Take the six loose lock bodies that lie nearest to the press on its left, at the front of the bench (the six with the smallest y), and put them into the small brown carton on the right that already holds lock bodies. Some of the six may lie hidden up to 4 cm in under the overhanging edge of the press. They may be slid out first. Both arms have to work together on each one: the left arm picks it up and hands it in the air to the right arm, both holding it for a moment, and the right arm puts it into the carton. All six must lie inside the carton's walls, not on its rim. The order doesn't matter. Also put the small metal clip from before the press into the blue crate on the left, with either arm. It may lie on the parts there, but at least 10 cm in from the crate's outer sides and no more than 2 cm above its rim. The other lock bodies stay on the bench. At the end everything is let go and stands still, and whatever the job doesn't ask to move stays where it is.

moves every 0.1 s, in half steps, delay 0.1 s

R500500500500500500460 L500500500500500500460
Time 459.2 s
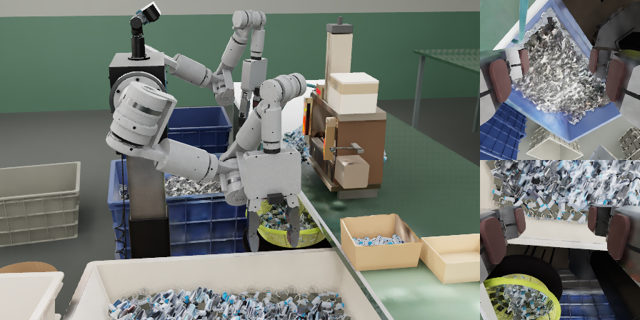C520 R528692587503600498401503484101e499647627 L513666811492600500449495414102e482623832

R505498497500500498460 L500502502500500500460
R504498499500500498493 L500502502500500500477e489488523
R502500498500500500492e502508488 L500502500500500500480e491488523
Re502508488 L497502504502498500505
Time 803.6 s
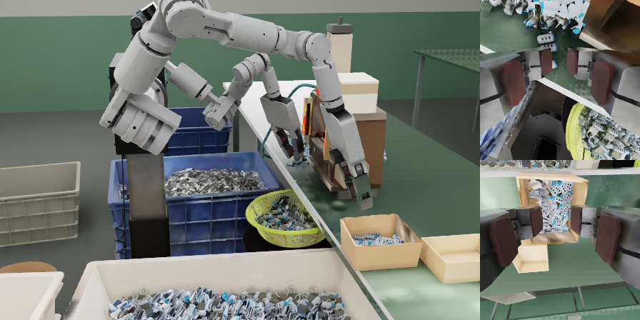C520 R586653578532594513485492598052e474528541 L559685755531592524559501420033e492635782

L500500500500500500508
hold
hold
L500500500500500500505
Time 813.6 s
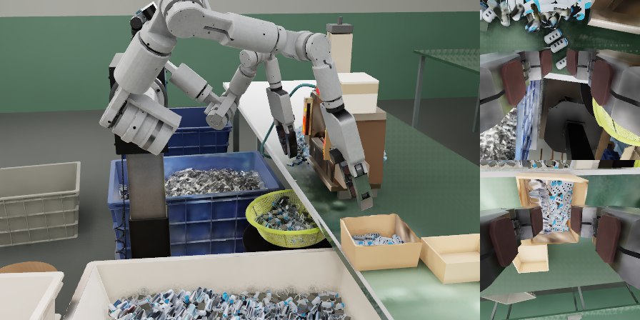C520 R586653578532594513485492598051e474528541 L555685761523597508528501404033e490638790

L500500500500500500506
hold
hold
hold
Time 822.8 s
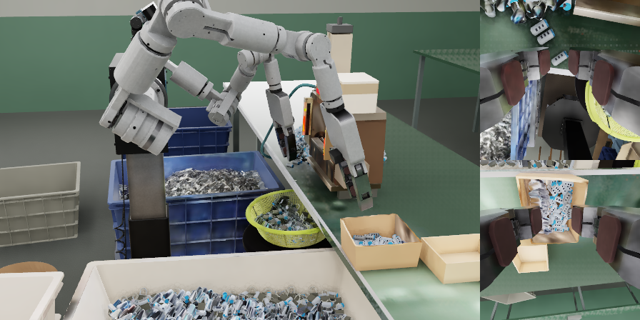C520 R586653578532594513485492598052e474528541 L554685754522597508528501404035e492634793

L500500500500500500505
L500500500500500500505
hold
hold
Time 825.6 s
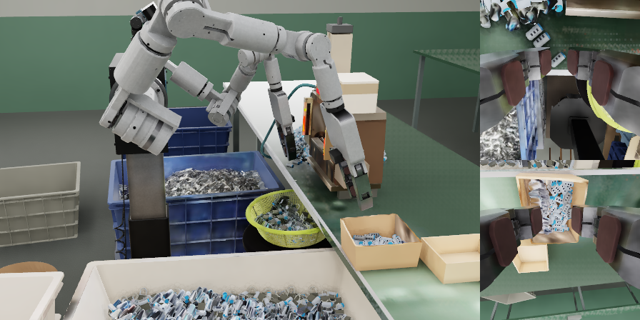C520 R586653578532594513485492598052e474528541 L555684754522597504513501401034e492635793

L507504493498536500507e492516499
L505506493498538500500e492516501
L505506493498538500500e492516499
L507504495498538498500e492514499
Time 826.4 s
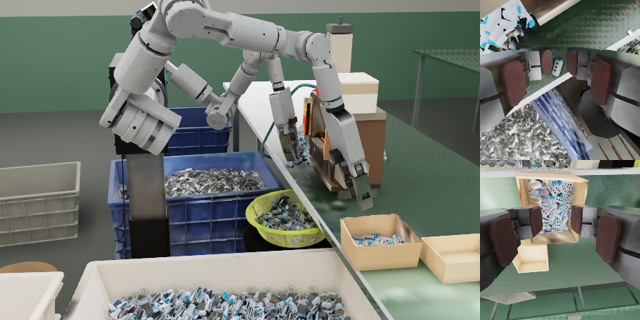C520 R586653578532594513485492598053e474528541 L557686752522597491458501409033e489640793

L502502498498518498507e494510499
L502502500500510498500e496506499
Le498504500
L500500498500500500505
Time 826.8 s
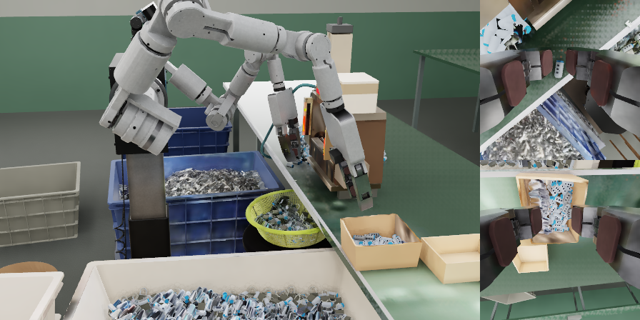C520 R586653578532594513485492598052e474528541 L558686752522597488449501414034e488642793

L498500498500500500505
hold
hold
L500500500500500500505
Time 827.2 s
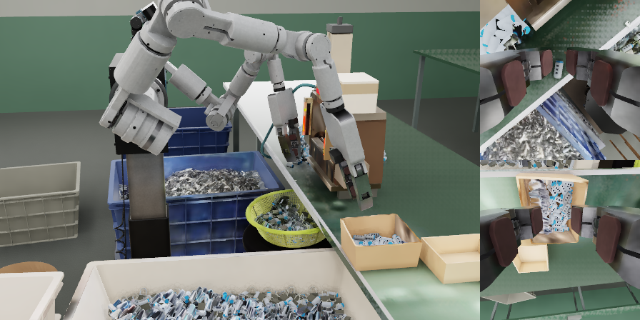C520 R586653578532594513485492598051e474528541 L558686752522597488448501414034e488642792

L500500500500500500505
hold
hold
L500500500500500500506
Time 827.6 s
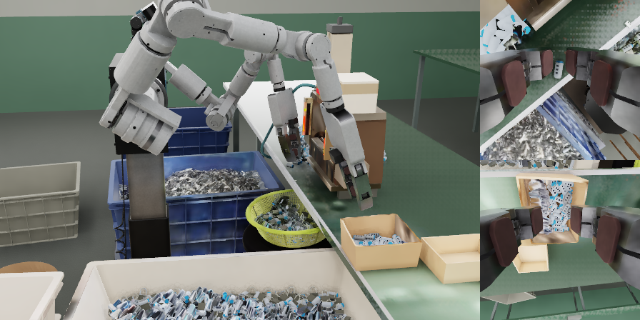C520 R586653578532594513485492598052e474528541 L558686752522597488449501414034e488642792

hold
hold
hold
L500500500500500500507
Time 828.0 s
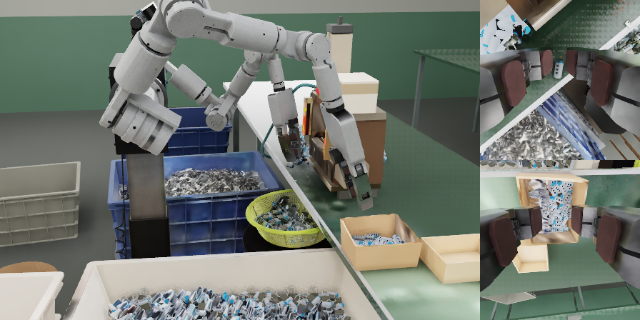C520 R586653578532594513485492598053e474528541 L558686752522597488449501414036e488642792

hold
hold
hold
L500500500500500500508
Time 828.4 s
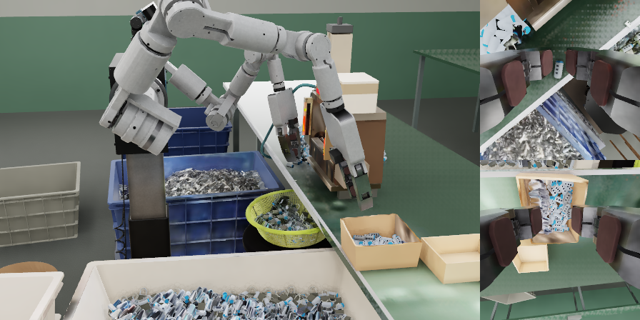C520 R586653578532594513485492598052e474528541 L558686752522597488449501414036e488642792

hold
hold
L500500500500500500505
hold
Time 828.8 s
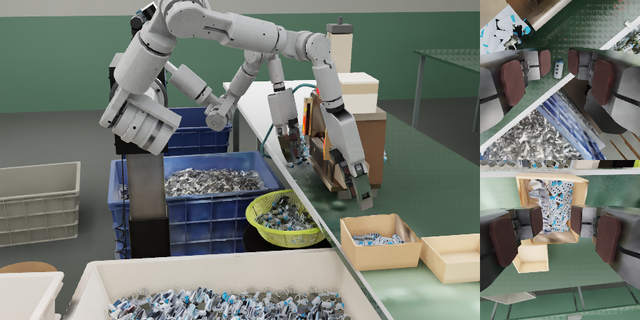C520 R586653578532594513485492598051e474528541 L558686752522597488449501414039e488642792

hold
hold
L500500500500500500506
hold
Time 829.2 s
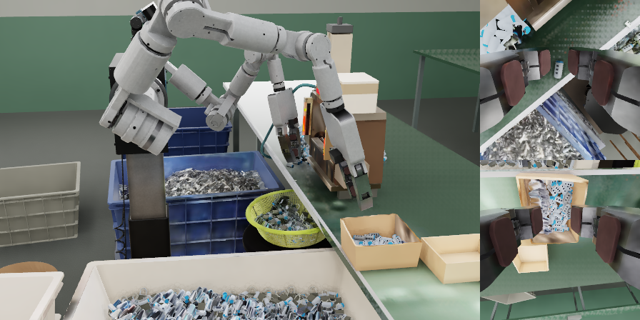C520 R586653578532594513485492598052e474528541 L558686752522597488449501414039e488642792

hold
hold
L500500500500500500508
hold
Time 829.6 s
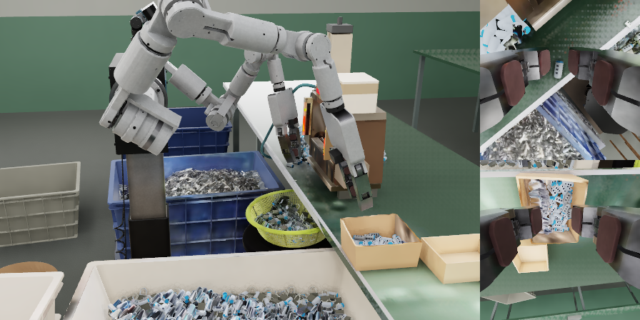C520 R586653578532594513485492598053e474528541 L558686752522597488449501414040e488642792

hold
hold
L500500500500500500506
hold
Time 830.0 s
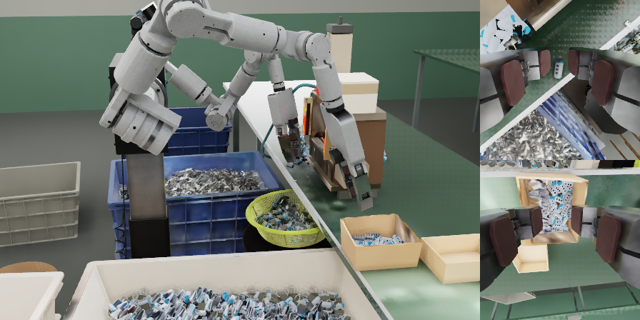C520 R586653578532594513485492598051e474528541 L558686752522597488449501414039e488642792

hold
hold
L500500500500500500508
hold
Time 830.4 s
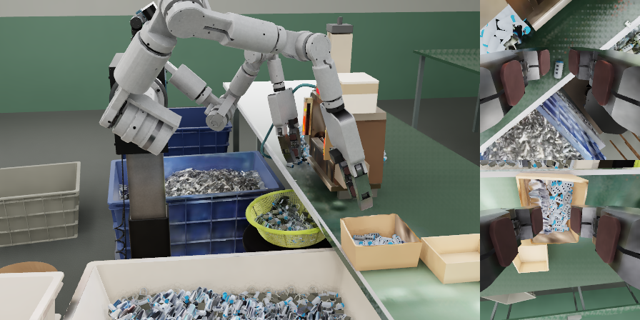C520 R586653578532594513485492598052e474528541 L558686752522597488449501414040e488642792

hold
hold
L500500500500500500508
hold
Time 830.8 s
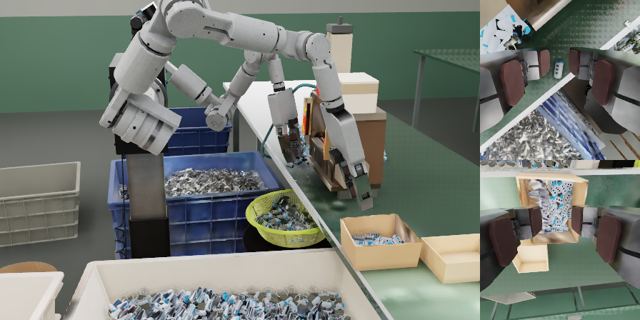C520 R586653578532594513485492598053e474528541 L558686752522597488449501414040e488642792

hold
L500500500500500500506
hold
hold
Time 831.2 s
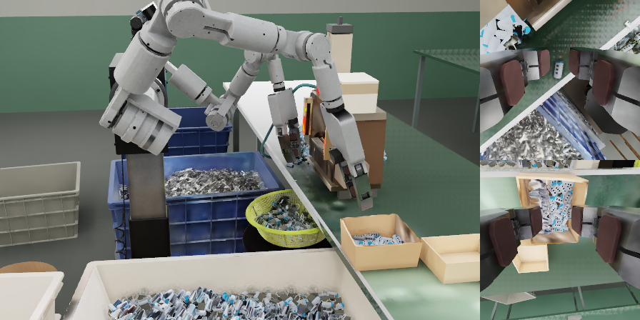C520 R586653578532594513485492598052e474528541 L558686752522597488449501414040e488642792

hold
L500500500500500500506
hold
hold
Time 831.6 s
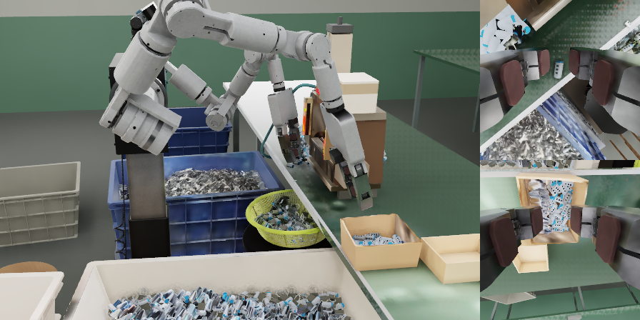C520 R586653578532594513485492598052e474528541 L558686752522597488449501414040e488642792

hold
L500500500500500500505
hold
hold
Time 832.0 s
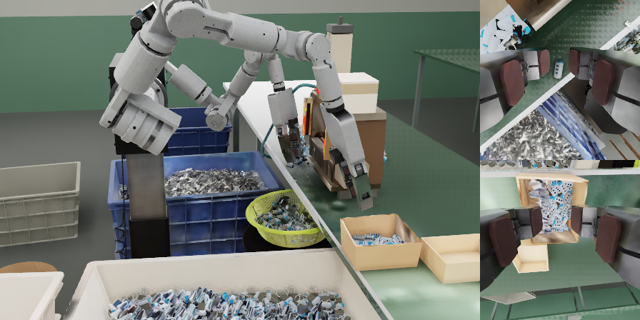C520 R586653578532594513485492598053e474528541 L558686752522597488449501414039e488642792

hold
L500500500500500500509
hold
L498512500
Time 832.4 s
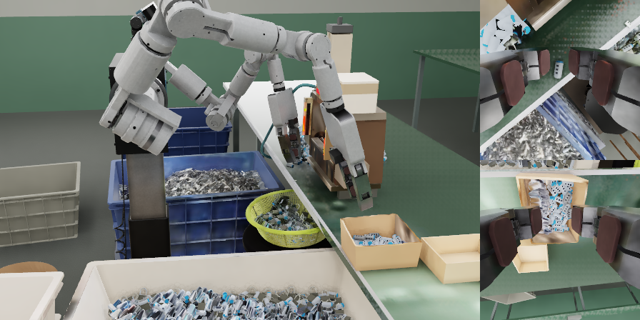C520 R586653578532594513485492598052e474528541 L558687752522597488449501414038e488642792

L496524497
L496518497500500500507
L500514500
L502516500e495504518
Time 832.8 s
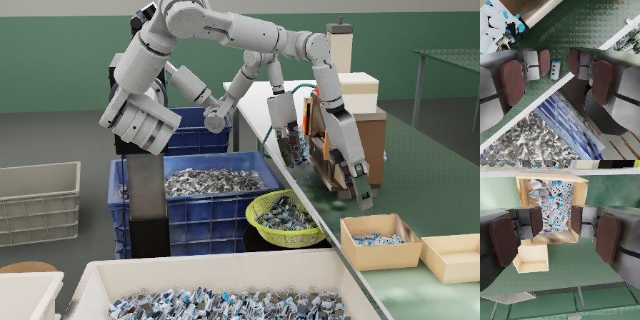C520 R586653578532594513485492598051e474528541 L557690751522597487448501414038e487644793

L502516500e497502520
L501514504500500500506
L500508502500500500495
L500506500500500500490
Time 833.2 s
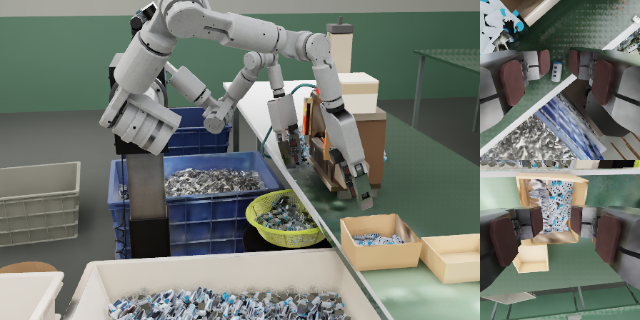C520 R586653578532594513485492598052e474528541 L558693751523597487448501414036e486645795

L500504500500500500488
L498502500500500500492
L500502500
hold
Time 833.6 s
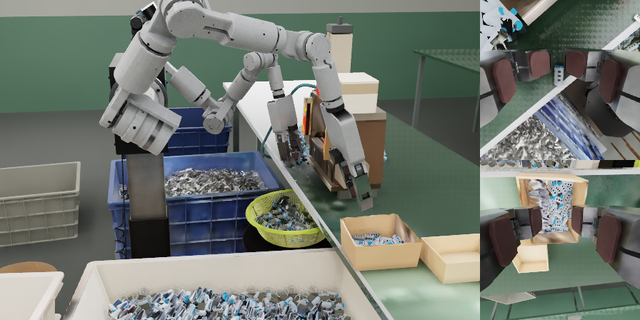C520 R586653578532594513485492598053e474528541 L558693751523597487448501414015e486646795

L500504500
L500506500e500496512
L500506500e500496514
L499504504
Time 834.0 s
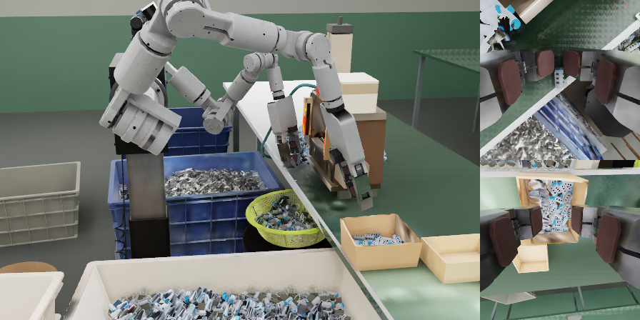C520 R586653578532594513485492598052e474528541 L558694751523597487448501415016e485646796

L500504502
L502506500
L500506500
hold
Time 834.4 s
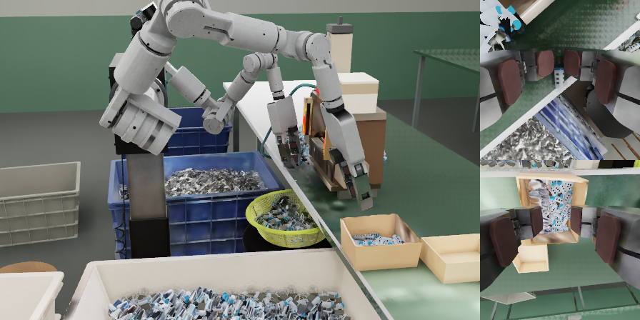C520 R586653578532594513485492598052e474528541 L558695751523596487448501415017e485646797

hold
hold
L500494500
L500488500
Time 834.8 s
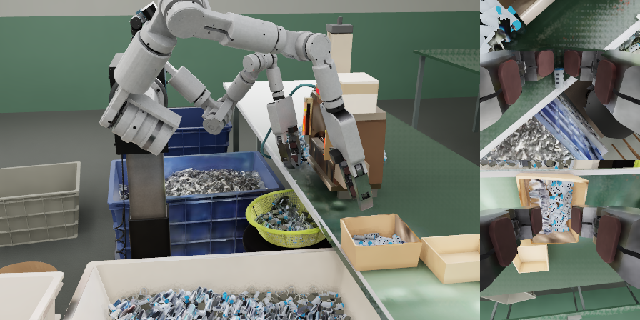C520 R586653578532594513485492598053e474528541 L558695751523596487448501415017e485646797

L500478500
L498472500
L500470498
L500472498
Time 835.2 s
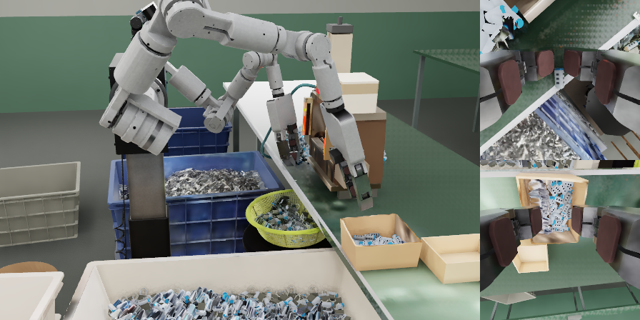C520 R586653578532594513485492598052e474528541 L557691751523597488448501415017e486644797

L498472500
L498472500
L500478500
L502490500e505488509
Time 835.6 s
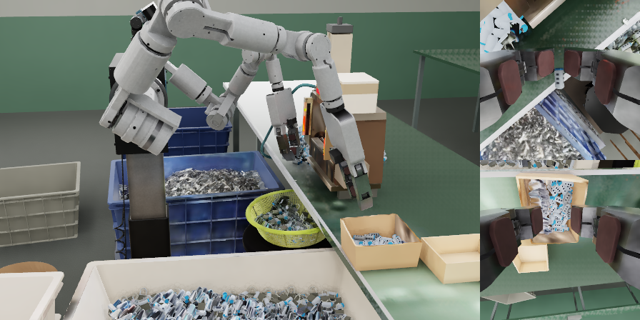C520 R586653578532594513485492598051e474528541 L557686751523597488448501415017e488641796

Le503492510
hold
hold
hold
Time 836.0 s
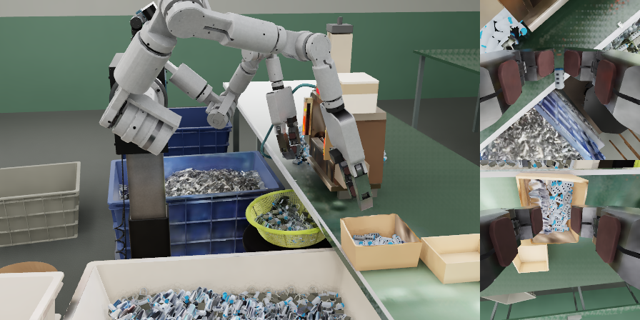C520 R586653578532594513485492598053e474528541 L557685750523596487448501415017e489640797

hold
hold
hold
hold
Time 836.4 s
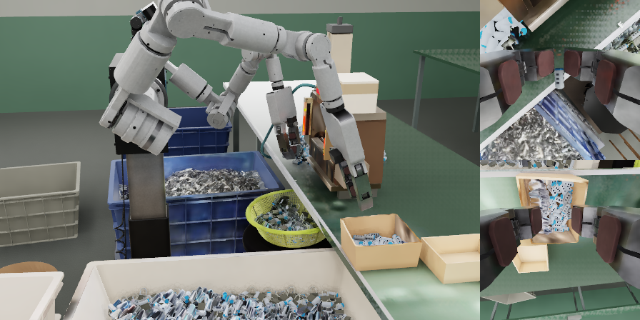C520 R586653578532594513485492598053e474528541 L557685750523597487448501415017e489640797

hold
hold
hold
hold
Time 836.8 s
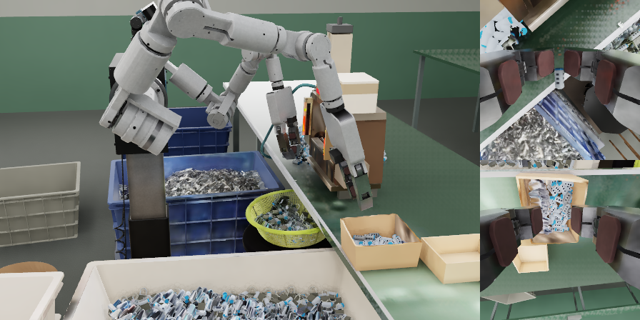C520 R586653578532594513485492598051e474528541 L557685750523597487448501415017e489640797

hold
hold
hold
hold
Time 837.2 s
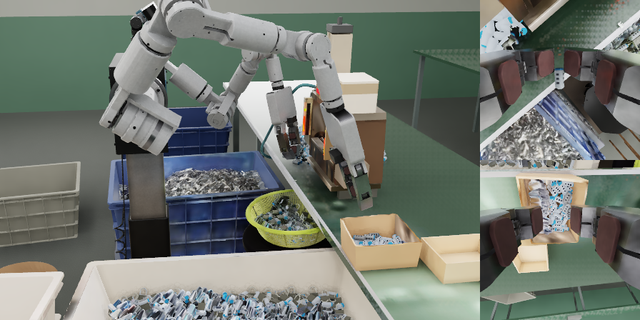C520 R586653578532594513485492598052e474528541 L557685750523597487448501415017e489640797

hold
hold
hold
hold
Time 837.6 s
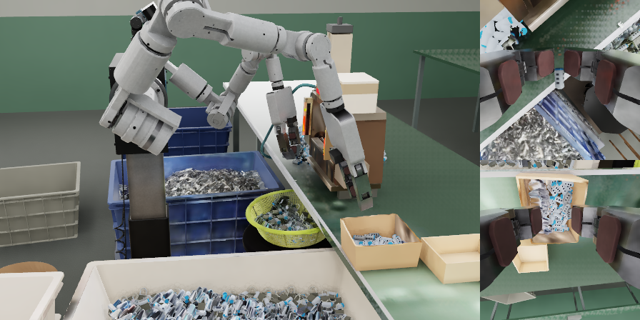C520 R586653578532594513485492598053e474528541 L557685750523597487448501415017e489640797

hold
hold
hold
hold
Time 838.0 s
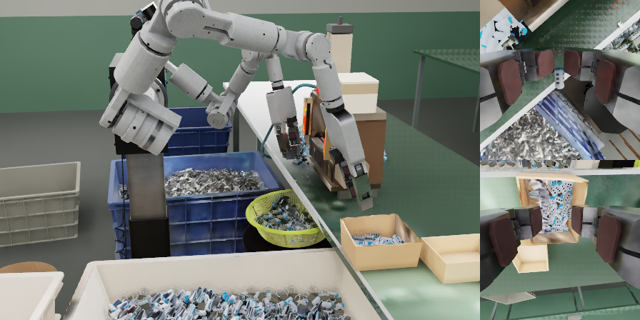C520 R586653578532594513485492598052e474528541 L557685750523597487448501415017e489640797

hold
hold
hold
hold
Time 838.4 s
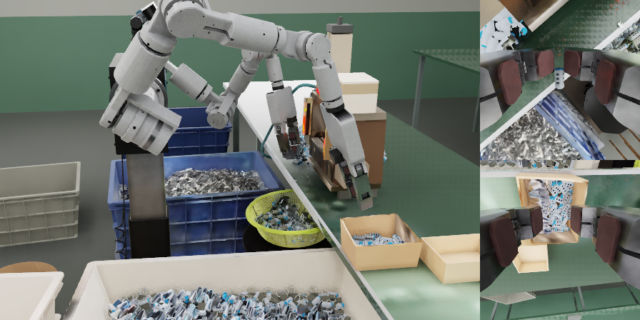C520 R586653578532594513485492598052e474528541 L557685750523597487448501415017e489640797

hold
hold
L504512499
L508522497
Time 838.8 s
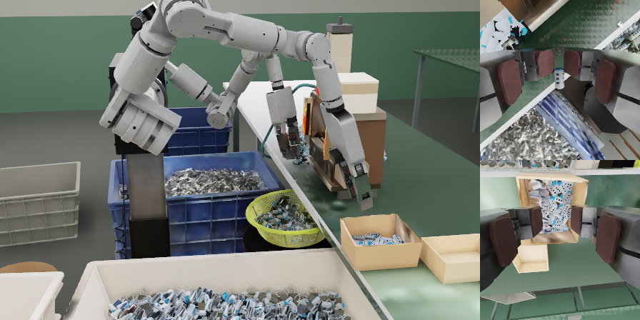C520 R586653578532594513485492598053e474528541 L557685750523596487448501415017e489640797

L508526497
L506526499
L506522499
L504516499
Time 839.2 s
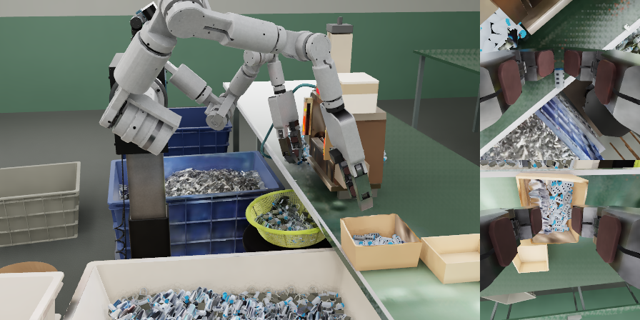C520 R586653578532594513485492598052e474528541 L559689750523596487448501414017e488642797

L500512500
L500514500
L500508500500500500522
L500502500500500500522
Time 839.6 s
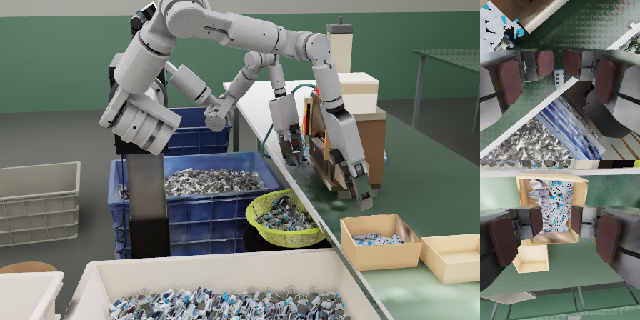C520 R586653578532594513485492598051e474528541 L559692750523596487448501414025e487643798

L500500500500500500506
hold
L500496500
L500494500
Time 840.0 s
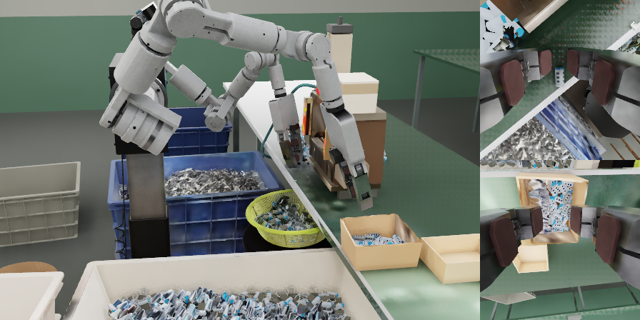C520 R586653578532594513485492598052e474528541 L559692750523596487448501414033e487643798

L498484500500500500505
L498474500
L498470498
L498470498500500500505
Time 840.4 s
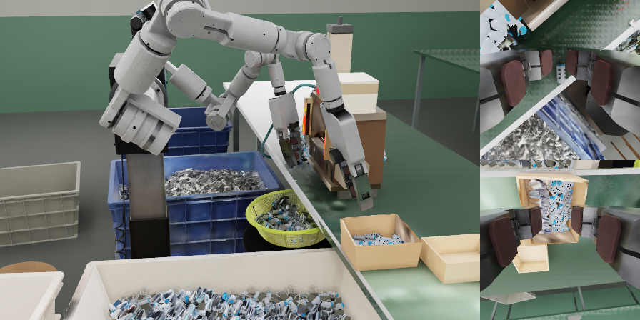C520 R586653578532594513485492598053e474528541 L559689751522597488448501414033e488641798

L498472500500500500506e511476506
L500484500e505486509
L502494500
L500500500500500500505
